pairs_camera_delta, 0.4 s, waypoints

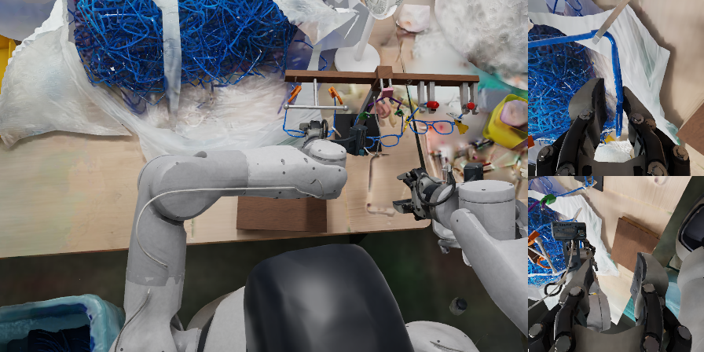R 287 26 903, -21 -15 97, 13 98 18, 44. L 116 -111 1097, -2 -41 91, -4 91 40, 16. Camera 1144, 0 -34 -94

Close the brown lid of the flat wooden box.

R: position x=+0 y=+0 z=+0 grip=+1 | L: position x=+1 y=+11 z=-21 rotation rx=+0.2 ry=+0.2 rz=-0.3 grip=-16
